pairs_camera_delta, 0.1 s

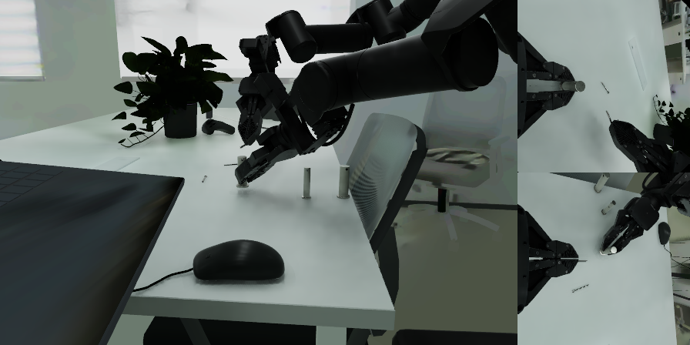R -32 -80 1017, -16 91 -37, -96 -6 27, 3. L -29 7 909, -54 48 69, 71 -18 68, 19. Camera 258, 0 -97 -24

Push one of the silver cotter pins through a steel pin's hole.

R: grip=-3 | L: position x=-5 y=-2 z=+11 rotation rx=-0.5 ry=+6.2 rz=+2.0 grip=-19
